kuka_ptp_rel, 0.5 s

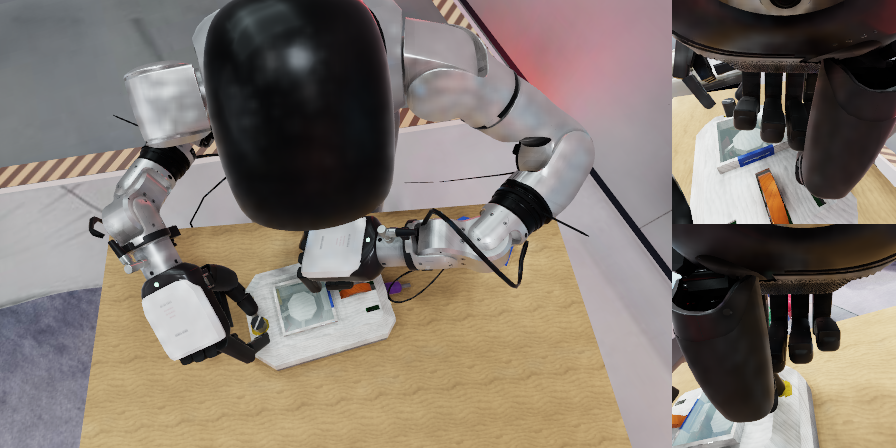R joints -13 -7 -44 -38 -32 -31 50, 173 -110 274, -8 56 -82, 97 22 5, 32, tips 4 91 209, -10 171 199, -14 78 131, -32 80 122, -51 87 115. L joints -60 64 -35 -26 53 -51 -12, 91 18 256, -31 16 -94, 39 92 3, 5, tips -59 -108 196, -68 -152 184, -50 -79 119, -66 -79 108, -83 -84 96. Camera 295 -6 895, -39 5 -92, 13 99 0

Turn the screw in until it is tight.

R: PTP_REL {A1 -7.54, A2 -21.13, A3 3.94, A4 16.58, A5 12.81, A6 -8.40, A7 5.85}
R: GRIP(39.5)
L: PTP_REL {A1 -0.24, A2 -0.09, A3 -0.20, A4 -0.09, A5 -0.40, A6 0.15, A7 -0.67}
L: GRIP(3.6)
